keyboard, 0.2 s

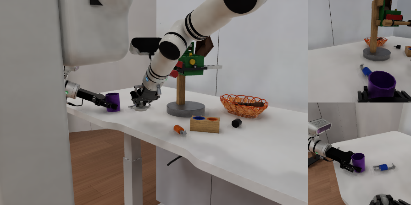R -42 214 879, -28 61 74, 93 0 36, 17. L -152 255 1019, 93 36 9, 10 0 -100, 51. Camera 282, 0 24 97, 100 0 0

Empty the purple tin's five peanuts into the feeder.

R> x17 L> f1 x41
